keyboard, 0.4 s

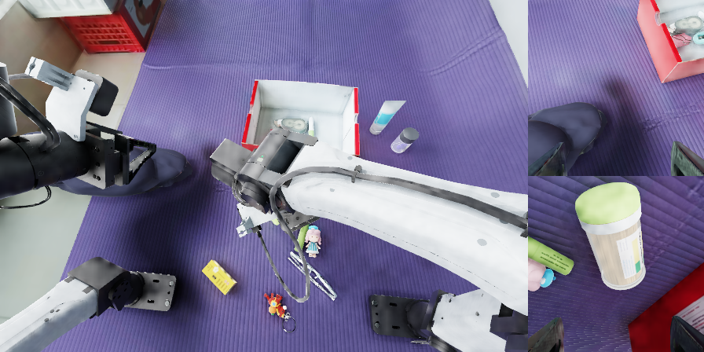R 45 461 143, 22 95 22, -41 -11 90, 67. L -225 301 194, 27 72 64, 93 -1 -38, 65. Camera 560, -4 92 40, 100 4 0

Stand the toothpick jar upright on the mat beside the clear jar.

R> a57 f20 s9 k1 q5 l2 L> r1 w1 i1
